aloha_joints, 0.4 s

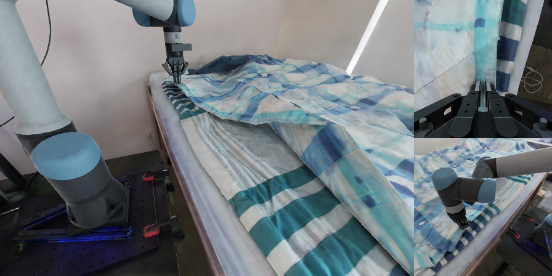R joints -145 -85 98 -103 -90 111, 411 -345 268, 0 0 -100, -25 97 0, 6. Camera -380 -212 466, 77 -29 -57, -34 -94 1
[-2.523, -1.485, 1.708, -1.794, -1.568, 1.933, 0.08]

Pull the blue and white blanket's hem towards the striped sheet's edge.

[-2.489, -1.515, 1.675, -1.736, -1.576, 2.012, 0.00]
